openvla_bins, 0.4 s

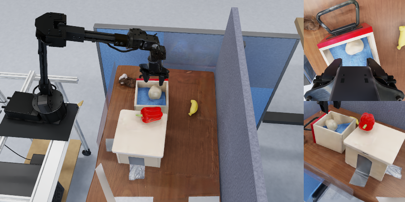R 8 -72 921, 2 60 80, 95 25 -21, 44. Camera 834, -1 -59 -81

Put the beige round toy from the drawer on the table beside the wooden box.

129 129 132 131 108 101 255
